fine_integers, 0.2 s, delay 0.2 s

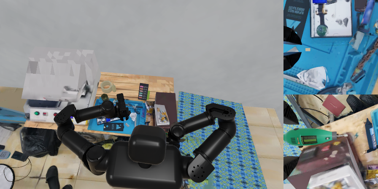R 225 -170 99, 44 -12 -89, 84 -29 45, 61. L 351 167 61, 3 0 -100, 30 -96 1, 15. Camera -111 25 1190, 52 2 -85, 8 -100 3
22521,-17031,9878,22320,15969,4111,6095,35078,16722,6132,31031,4701,430,1458

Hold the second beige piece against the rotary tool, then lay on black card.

22314,-17013,8808,22165,16056,4038,5987,35086,16598,5341,31113,4761,199,1373
